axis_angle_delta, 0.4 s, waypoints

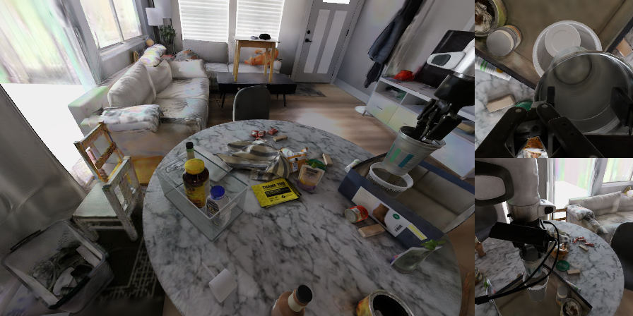R 442 -266 267, 4 2 -100, -37 93 0, 60. Camera 431 387 515, 59 -52 -62, -63 -78 5

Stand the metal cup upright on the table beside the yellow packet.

position: -0.2 -0.5 -0.2; rotation: -0.36 0.85 -0.38 2.8; gripper: 8.8
